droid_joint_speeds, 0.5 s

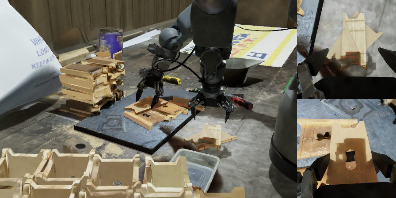R joints -8 87 -80 22 53 -1 -37, 560 40 45, 12 53 -84, 97 -23 -1, 85. L joints 21 -39 72 -102 -37 34 3, 252 104 78, 8 -33 -94, -97 -25 0, 101. Camera -52 1023 551, 47 -79 -38, -86 -51 0

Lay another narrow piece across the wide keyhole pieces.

[0.00, 0.00, 0.00, 0.00, 0.00, 0.00, 0.00, 0.21, 0.08, -0.18, 0.02, 0.23, 0.02, -0.08, -0.03, 0.13]
